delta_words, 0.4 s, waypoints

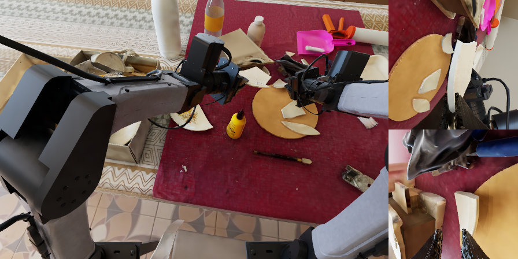R 300 509 428, -22 62 75, 23 78 -58, 19. L 136 439 375, 77 48 43, 30 -86 42, 7. Camera 561, 0 89 45, 100 0 0

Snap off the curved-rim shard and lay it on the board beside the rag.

R left 5 down 14 near 6 tipnear 1 ccw 1 tipleft 3 open 1 L close 7
